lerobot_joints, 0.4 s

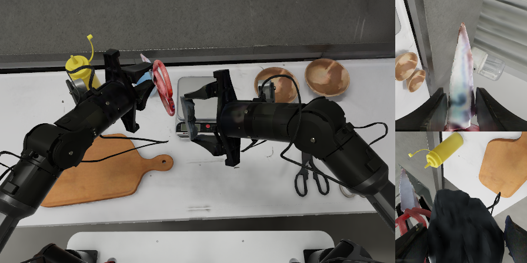R joints 38 75 -80 27 51 96, 245 7 344, 33 75 -57, -76 -15 -63, 74. L joints -26 67 -63 -18 21 -90, 332 95 351, 78 -51 -36, 46 7 89, 27. Camera -3 -4 863, 39 1 -92, -1 -100 -1
{"right_j1.pos": 38.4, "right_j2.pos": 75.2, "right_j3.pos": -80.3, "right_j4.pos": 27.4, "right_j5.pos": 50.7, "right_j6.pos": 95.6, "right_grip.pos": 74, "left_j1.pos": -25.8, "left_j2.pos": 66.8, "left_j3.pos": -62.8, "left_j4.pos": -18.4, "left_j5.pos": 21.2, "left_j6.pos": -90.3, "left_grip.pos": 27}

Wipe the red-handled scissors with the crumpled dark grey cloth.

{"right_j1.pos": 36.7, "right_j2.pos": 74.4, "right_j3.pos": -69.9, "right_j4.pos": 26.9, "right_j5.pos": 44.5, "right_j6.pos": 76.6, "right_grip.pos": 33, "left_j1.pos": -25.8, "left_j2.pos": 66.8, "left_j3.pos": -62.8, "left_j4.pos": -18.4, "left_j5.pos": 21.2, "left_j6.pos": -90.3, "left_grip.pos": 0}
